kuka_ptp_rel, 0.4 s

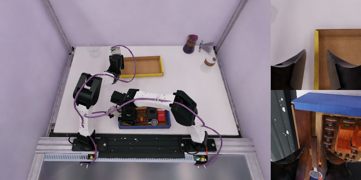R joints 67 120 95 -60 -16 -23, 116 67 55, -24 21 -95, 97 4 -24, 23. L joints -20 119 71 26 -23 -8, 550 173 78, 94 6 -33, 6 -100 -1, 40. Camera -179 25 966, 49 2 -87, 1 -100 -2

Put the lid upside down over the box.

R: PTP_REL {A1 -2.37, A2 -7.45, A3 -1.09, A4 -3.32, A5 2.04, A6 3.46}
R: GRIP(23.1)
L: PTP_REL {A1 0.32, A2 1.65, A3 1.09, A4 0.64, A5 0.38, A6 0.14}
L: GRIP(38.9)
